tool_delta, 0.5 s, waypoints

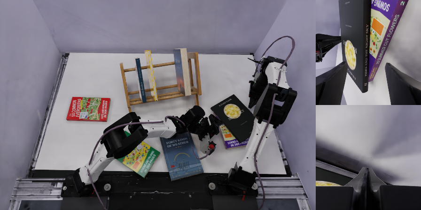R 469 917 545, -2 100 -8, 95 -1 -31, 0. L 271 889 406, 90 44 -5, -44 85 -29, 58. Camera 953, 0 86 51, 100 0 0

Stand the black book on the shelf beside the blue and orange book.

R495504496501498500500 L502488502501502503501
